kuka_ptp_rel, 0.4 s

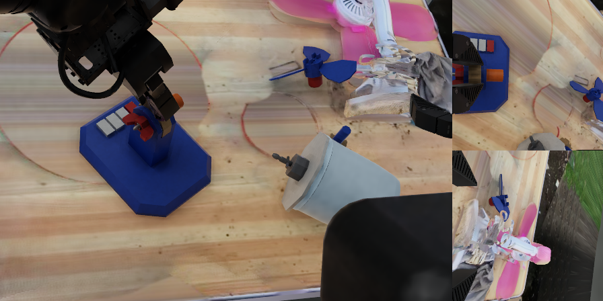R joints 4 -15 -22 -140 12 74 49, 485 -348 161, 80 20 -56, 26 -96 3, 108. L joints 56 147 49 -101 114 41 -1, 481 66 149, 19 -32 -93, -81 -59 4, 26. Camera 4 201 850, 48 -26 -84, -16 -96 21

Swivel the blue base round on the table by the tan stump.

L: PTP_REL {A1 2.12, A2 -0.85, A3 1.60, A4 -5.52, A5 26.29, A6 -10.54, A7 29.80}
L: GRIP(11.8)
